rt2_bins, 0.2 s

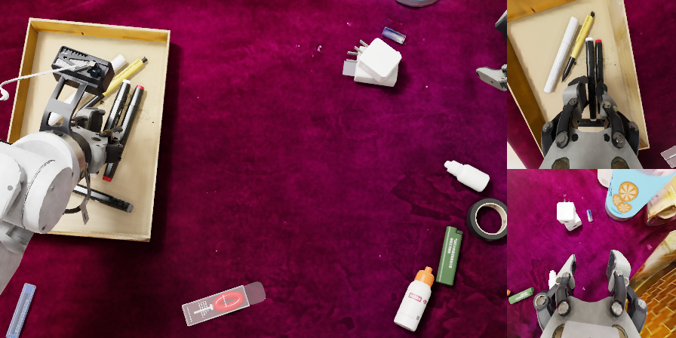R 574 -300 106, 44 55 -71, 78 -63 0, 59. L 491 228 37, 51 -18 -84, -33 -95 0, 14. Camera 218 21 911, 24 0 -97, 0 -100 0

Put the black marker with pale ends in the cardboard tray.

0 128 128 128 128 128 128 130 128 129 127 128 128 128 255
